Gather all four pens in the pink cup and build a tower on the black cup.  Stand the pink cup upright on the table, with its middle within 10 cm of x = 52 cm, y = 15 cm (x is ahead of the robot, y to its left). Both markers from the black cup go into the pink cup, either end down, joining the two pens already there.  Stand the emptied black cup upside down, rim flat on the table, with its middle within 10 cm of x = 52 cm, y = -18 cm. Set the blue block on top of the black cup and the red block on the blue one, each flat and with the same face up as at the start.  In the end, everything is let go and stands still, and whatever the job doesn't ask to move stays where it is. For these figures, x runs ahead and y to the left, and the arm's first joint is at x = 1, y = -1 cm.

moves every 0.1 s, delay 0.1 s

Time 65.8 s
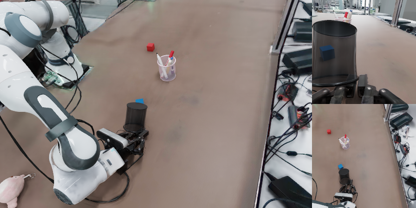C548 R466679373553534577584492446004e374582395

R502508502
R502507502
R501506502
R501505502
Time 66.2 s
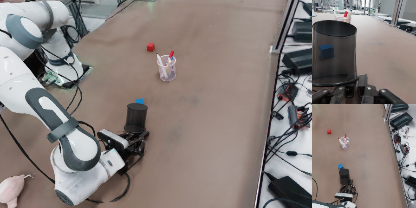C548 R467680373553533578584492446004e374583395

R500505501
R499505500
R498505500
R497505500
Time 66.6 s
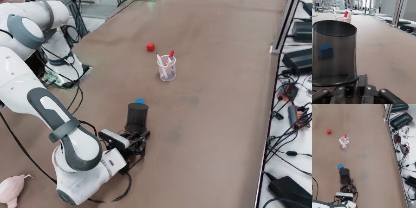C548 R467680373553533578584492446004e375584395

R497505500
R497505500
R498505500
R498504500
R499504500
R499504500
R501504501
R502504501
R502504501
R502503501
R502503501500500501514
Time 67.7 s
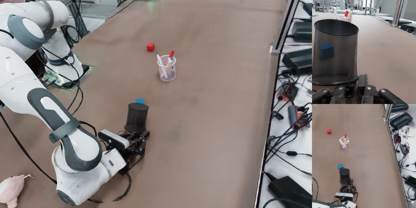C548 R467680373553533578584492447004e375584395

R502503501
R501503500500500501513
R501501499
R501498496
